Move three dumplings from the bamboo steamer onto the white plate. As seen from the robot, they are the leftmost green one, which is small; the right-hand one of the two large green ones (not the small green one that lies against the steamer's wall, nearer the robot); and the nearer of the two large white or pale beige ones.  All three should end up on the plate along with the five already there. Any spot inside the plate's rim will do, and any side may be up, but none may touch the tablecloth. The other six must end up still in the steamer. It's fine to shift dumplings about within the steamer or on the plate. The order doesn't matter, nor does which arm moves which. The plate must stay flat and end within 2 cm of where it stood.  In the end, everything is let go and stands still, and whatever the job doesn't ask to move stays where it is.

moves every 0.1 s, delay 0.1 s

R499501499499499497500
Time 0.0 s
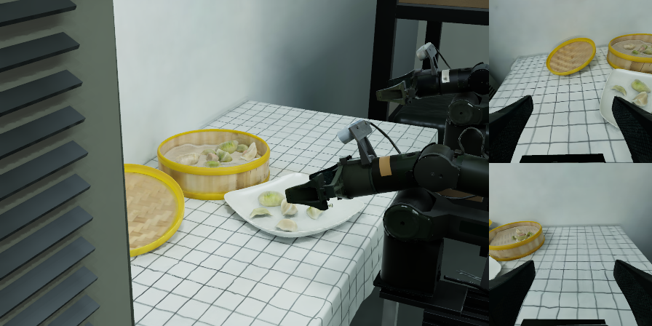C523 R583615635410524537539504592100 L524619503414534538544516588100

R498501498499498495500
R495501497497497489494
R492499496497495485494
R489497496496494482493
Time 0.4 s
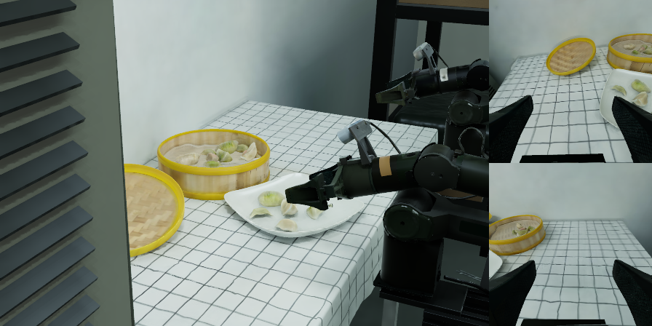C523 R582617634412534533536503593095 L524619503414534538544516588100

R487497496497492480495
R483493497497491479492
R478489498498490478494
R470484498498490479491
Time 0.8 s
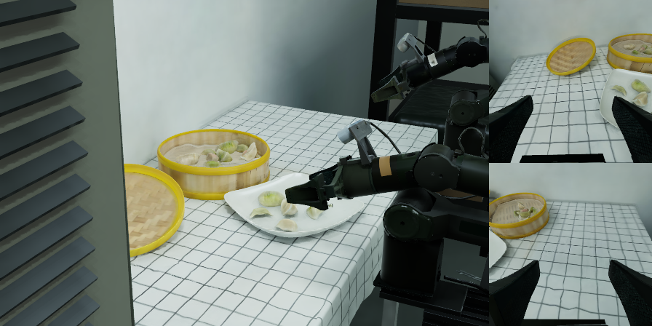C523 R578615633421556524528499596085 L524619503414534538544516588100

R465482499498490481494
R472486500499493486500
R470488501500494488493
R466490501501493488493
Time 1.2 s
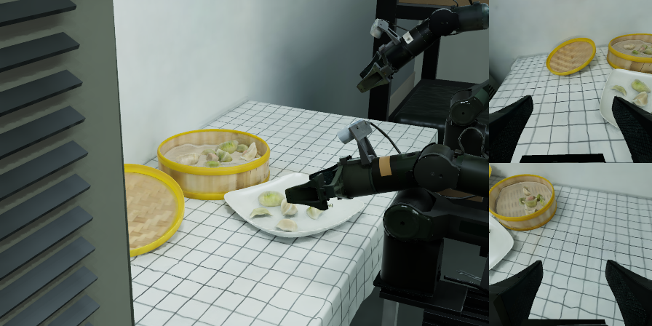C523 R568610632430570516519497598076 L524619503414534538544516588100

R459488502501493487500
R471491502501495491500
R470494501501495491493
R467497500501495491493
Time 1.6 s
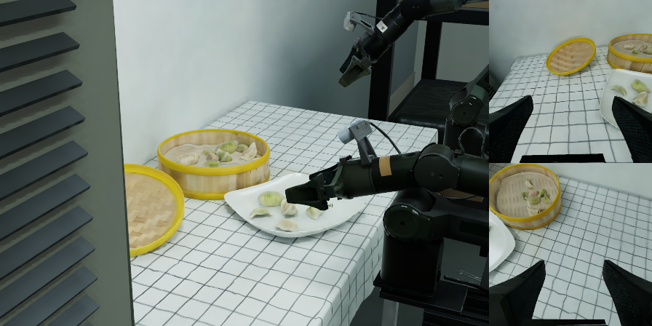C523 R558607633438577512513495599071 L524619503414534538544516588100

R459495500502494491500
R469497501502496493500
R468499500502496493494
R464501499502496493494
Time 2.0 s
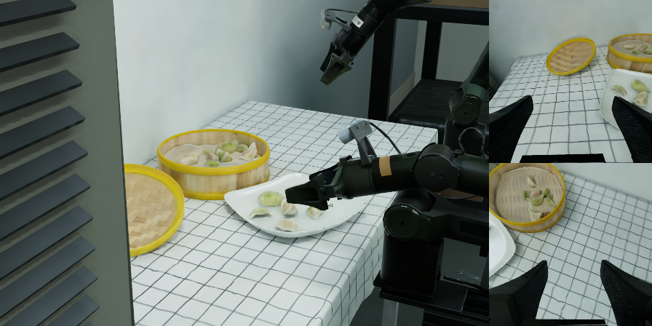C523 R546607632444583509507493600065 L524619503414534538544516588100

R458502498502495492500
R469502499502496494500
R469504498502496494495
R466507497502496494495
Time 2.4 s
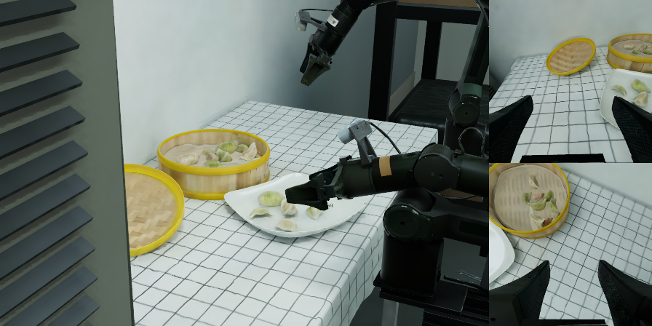C523 R533608631451587508501492600058 L524619503414534538544516588100

R459509496503496493500
R470507497503497495500
R471509496503497495494
R468511495503496495494
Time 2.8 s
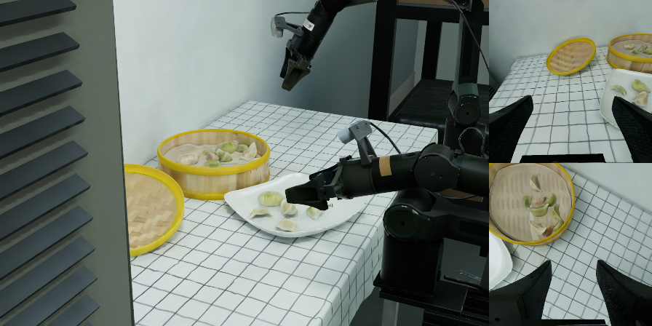C523 R523610630456590507496490599055 L524619503414534538544516588100

R461514494503496495500
R471512495502497496500
R473514494502497496494
R471516492503496496494
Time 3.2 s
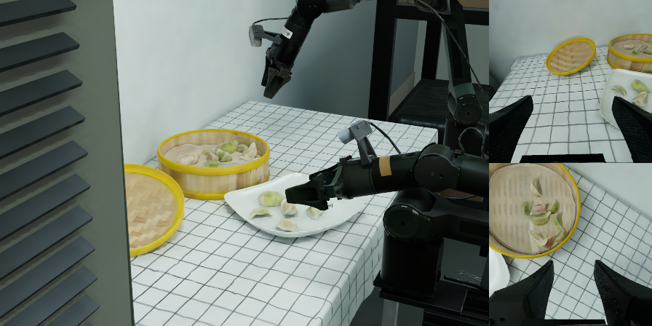C523 R512615627460591507492489599049 L524619503414534538544516588100

R466520491504496496500
R475516493503497496500
R478515493503497497495
R480514494503497497495
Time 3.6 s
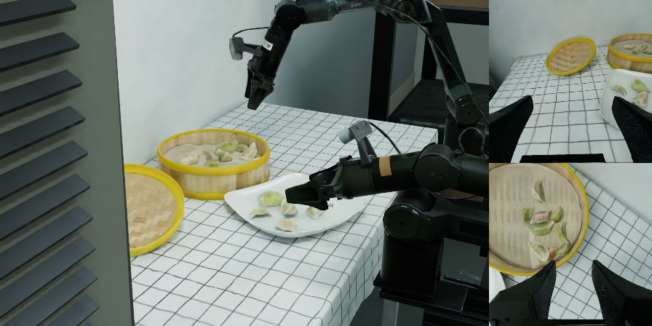C523 R502622624464593508487487598043 L524619503414534538544516588100

R480513494503498498500
R483513495502498498500
R486510496502498498500
R490506497
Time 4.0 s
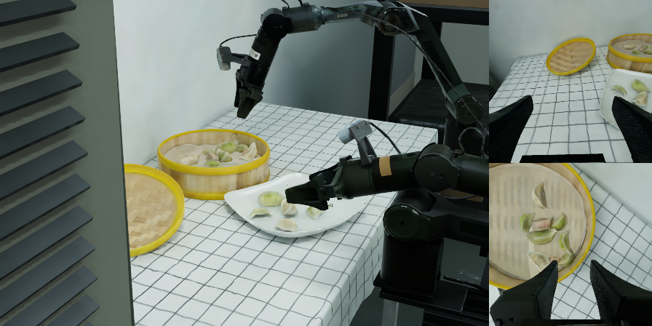C523 R497626622466594509485486598040 L524619503414534538544516588100

R492505498
R493504498502499499500
R492504498
R493504498502499499500
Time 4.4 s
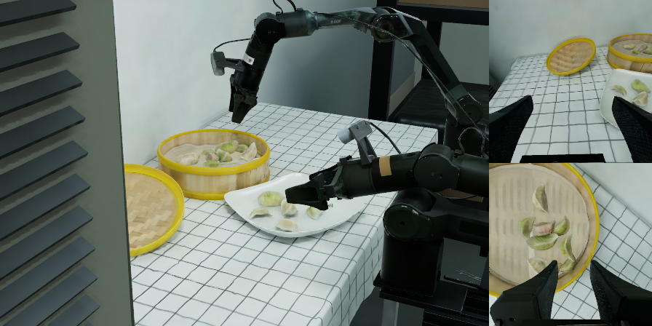C523 R494629621467594509484485598040 L524619503414534538544516588100

R493504499
R494503499502499499500
R497502500
hold
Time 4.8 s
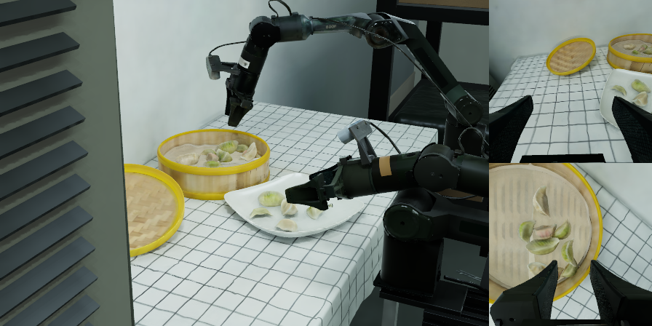C523 R492630620468594509483485597040 L524619503414534538544516588100

hold
R499498501
R499498501
hold
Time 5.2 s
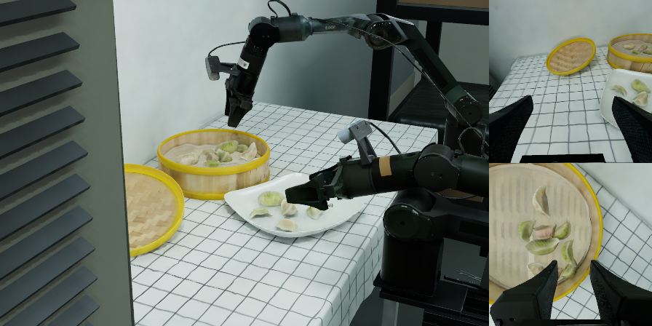C523 R492630620468594510483484597040 L524619503414534538544516588100

hold
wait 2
R499509499
R499518499500501500500
R498529499500502500500
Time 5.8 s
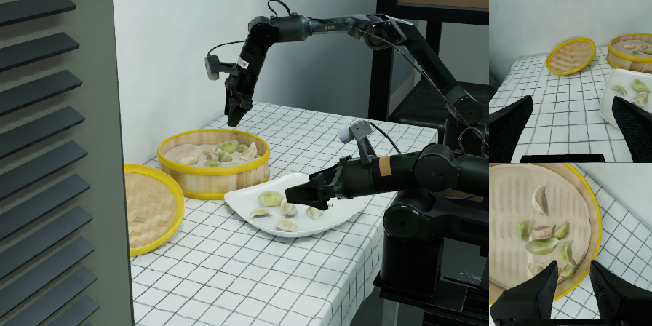C523 R492631620468594511483483597040 L524619503414534538544516588100

R497535499499503500500
R497532499499503500500
R497527500499503501500
R496521500
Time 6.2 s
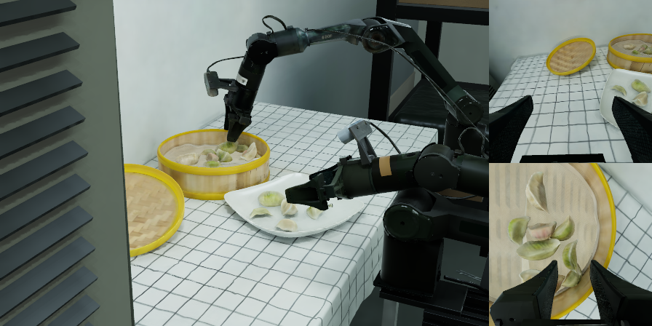C523 R491641620470595511483483597040 L524619503414534538544516588100

R496517501
R497515500
R498513500
R498512500
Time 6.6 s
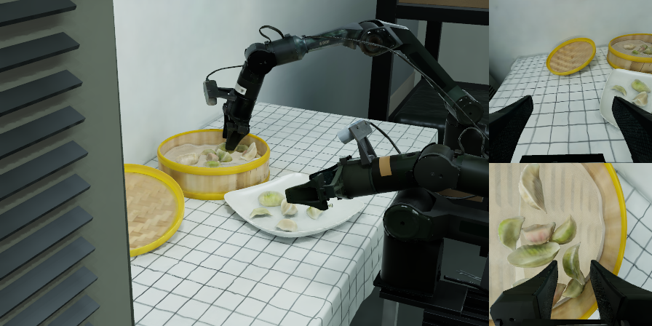C523 R490646620469594511484483597040 L524619503414534538544516588100

R499512501
R499512501
R499511500
R499508500
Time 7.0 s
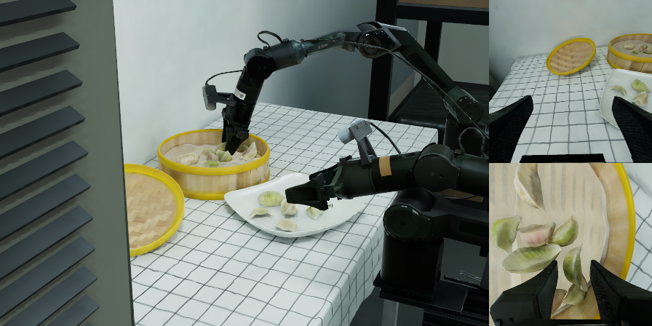C523 R490648620469594511484483597040 L524619503414534538544516588100

R500506500
R500505500
R500504499
R500504499499501500495
R500504500499501500495
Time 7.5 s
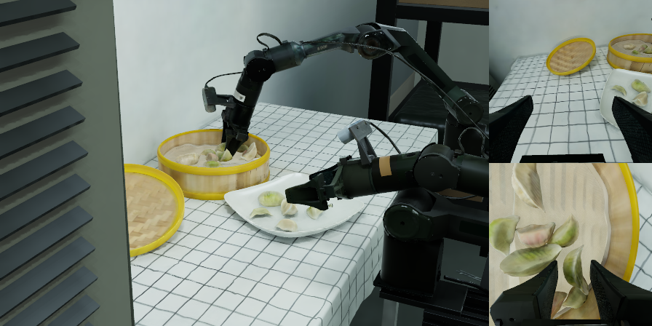C523 R490649620469594511484483597039 L524619503414534538544516588100

R500503500499501500492
R500502500499501500492
R501501500499501500492
R501501500500501500492
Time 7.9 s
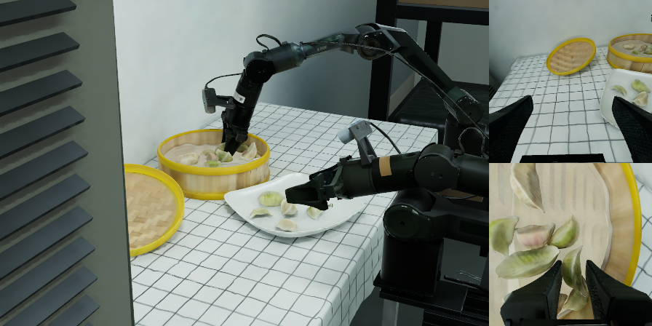C523 R489650620468594511484483597029 L524619503414534538544516588100

R501501500500501500495
R501500500500500500495
R501500500500500500506
hold
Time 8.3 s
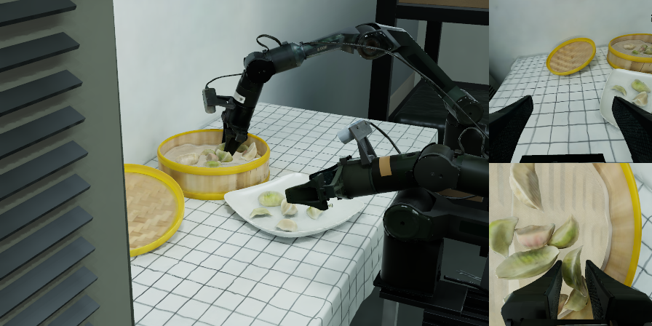C523 R489650620468594511485483598029 L524619503414534538544516588100

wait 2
R500492499500500501500
R499483498500500503500
R497465497500500507500
R494446496500500511500
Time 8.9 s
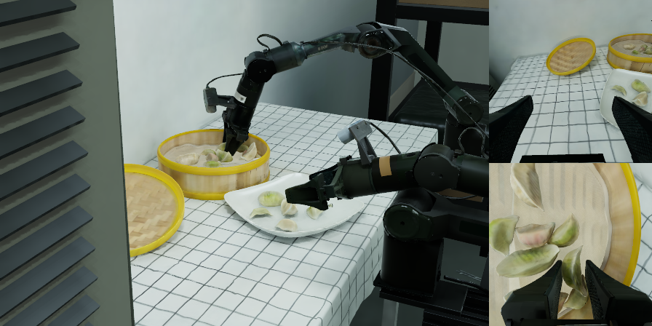C523 R490649620468594511486484598029 L524619503414534538544516588100

R491432495500500514500
R490426493501500515500
R501434482500499514500
R512441472500498513500
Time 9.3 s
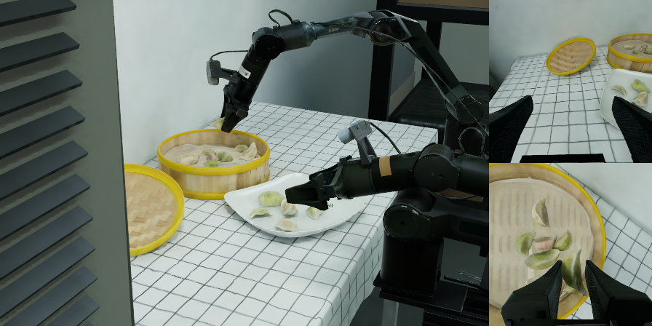C523 R488629618455589511488482598029 L524619503414534538544516588100

R520463466499497509500
R523481464499496505500
R524494465499496503500
R516496476499498502500
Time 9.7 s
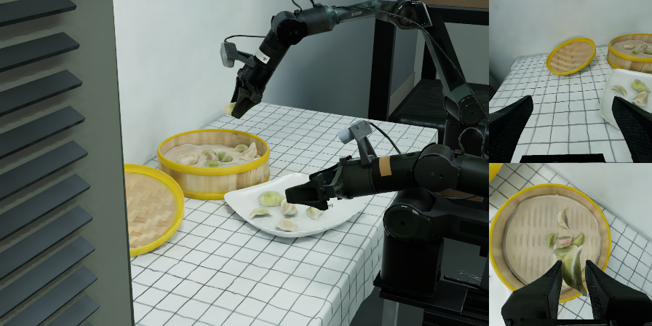C523 R496622607451587508486483597029 L524619503414534538544516588100

R516496477499498503500
R518496475499498503500
R522497470499497503500
R515495475499498503500
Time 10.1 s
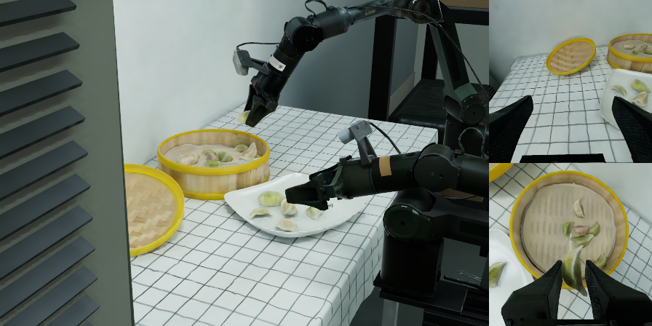C523 R504624599451587506483483597029 L524619503414534538544516588100

R516495475499498503500
R518496473498497502500
R522498469498497502500
R516496475498497502500
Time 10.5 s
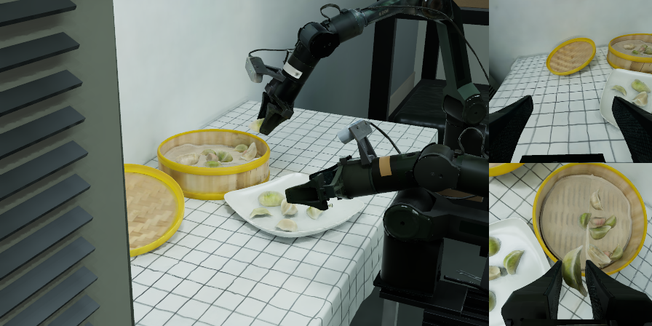C523 R512626589452588504480485597029 L524619503414534538544516588100

R516496474499498503500
R518497472498497503500
R522498470498498502500
R516497475498497502500
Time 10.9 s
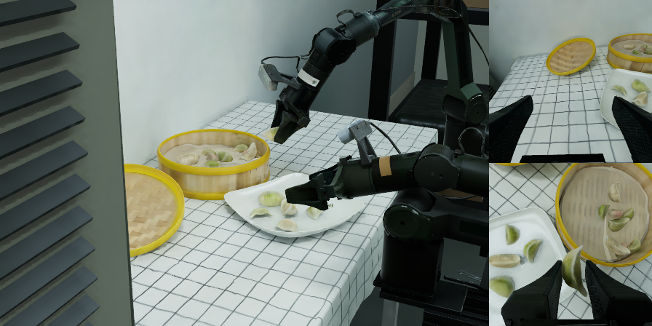C523 R519627582452588502478486596029 L524619503414534538544516588100

R516497475498498502500
R518498472498497502500
R522499469498497502500
R516497474498497502500
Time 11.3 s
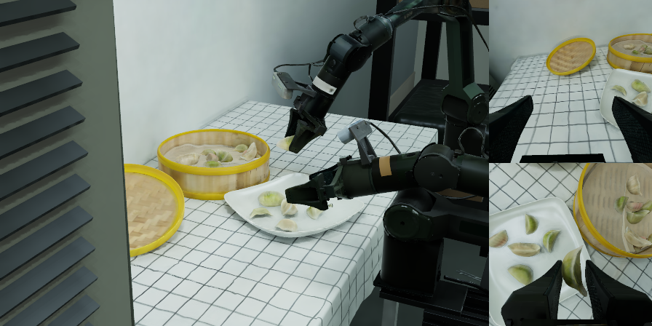C523 R526629573453588499475487596029 L524619503414534538544516588100

R513504475498498502500
R512510474498498502500
R512514475498498502500
R506525479
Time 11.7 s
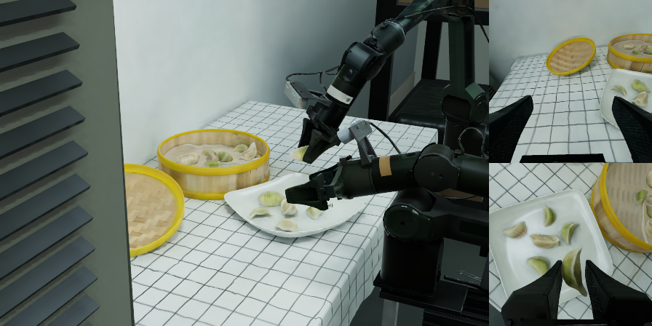C523 R533633564453588496472489595029 L524619503414534538544516588100

R499531485
R495526490
R493523494
R491519496
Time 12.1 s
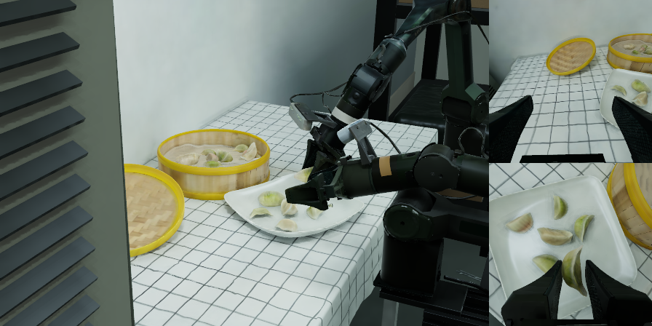C523 R533643560453588496472489595029 L524619503414534538544516588100

R491518497
R492515497
R493510498
R493507499
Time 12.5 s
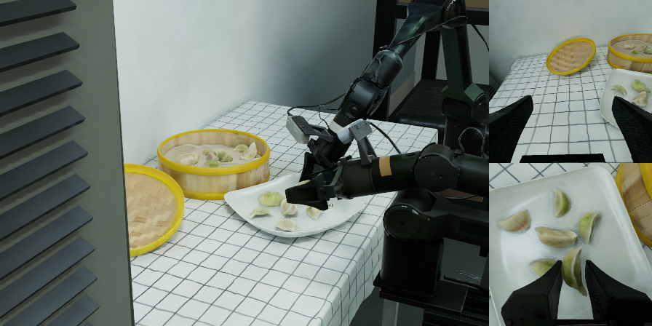C523 R532648559452588495471489595029 L524619503414534538544516588100

R493506500
R493507500
R493507501
R493507500
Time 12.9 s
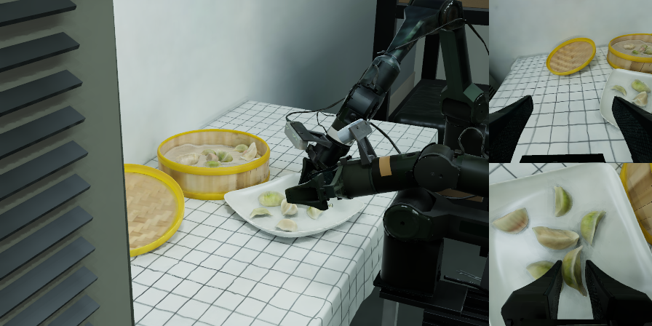C523 R532651559452588495471489595029 L524619503414534538544516588100

R494506501
R495503501
R495500501
R496500501500500501514
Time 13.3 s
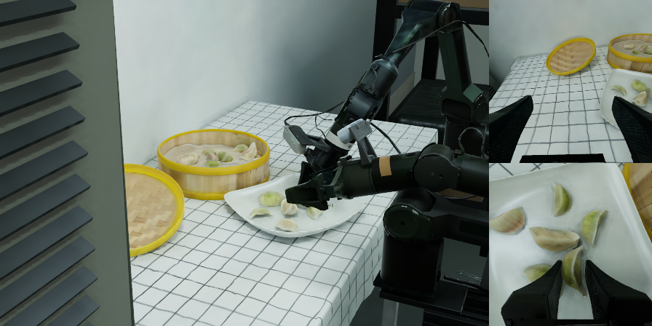C523 R531653559452588495471489595029 L524619503414534538544516588100

R496499500500500501509
R497499500
R498500499
R498499499
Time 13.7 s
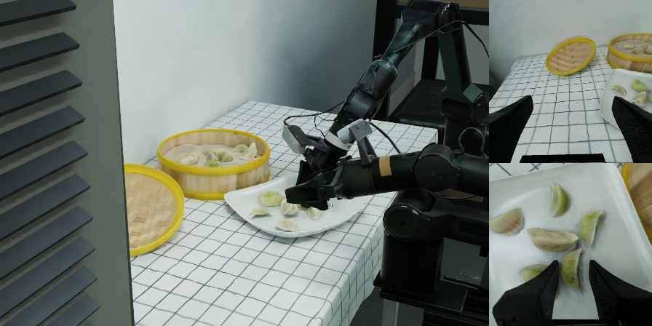C523 R530653559452587495471489595038 L524619503414534538544516588100

R498499499
R499499499
R499499499
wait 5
R502491500
R504483501
R510465502
R514449502
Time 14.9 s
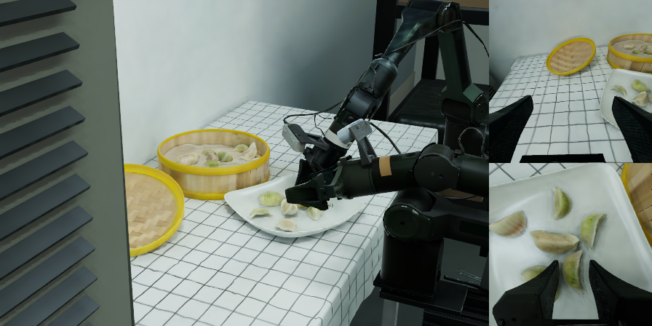C523 R530651559451587494471490595038 L524619503414534538544516588100

R509444515502496498500
R502446525503492496500
R491466535504488494500
R484484539505487493500
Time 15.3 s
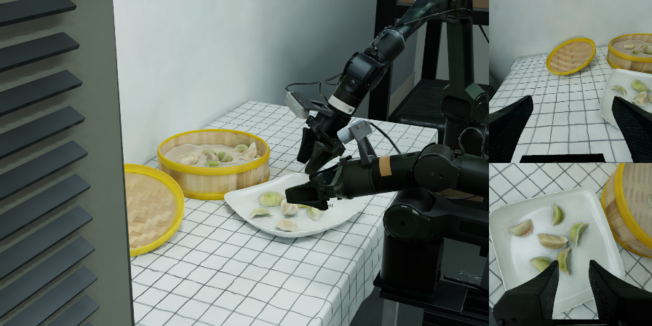C523 R530632565453588494466489593038 L524619503414534538544516588100

R481497538505486493500
R487500526503489495500
R487503525503489495500
R484504528503489494500
